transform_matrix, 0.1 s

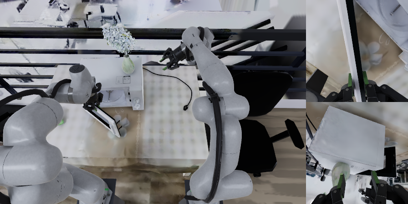R 709 -74 339, -8 74 -67, -89 -35 -29, 57. L 436 326 247, -1 0 -100, 78 -62 0, 22. Camera -140 -28 1201, 55 1 -84, 2 -100 0
right matrix: 0.450 -0.890 -0.081 0.709 -0.568 -0.355 0.742 -0.074 -0.689 -0.288 -0.665 0.339; gripper: 0.057
left matrix: 0.620 0.785 -0.007 0.436 0.784 -0.620 -0.005 0.326 -0.008 -0.002 -1.000 0.247; gripper: 0.022

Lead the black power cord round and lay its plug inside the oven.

right matrix: 0.511 -0.851 -0.119 0.712 -0.559 -0.434 0.707 -0.095 -0.653 -0.295 -0.697 0.323; gripper: 0.029
left matrix: 0.689 0.725 0.001 0.420 0.725 -0.689 -0.002 0.341 -0.001 0.002 -1.000 0.246; gripper: 0.000
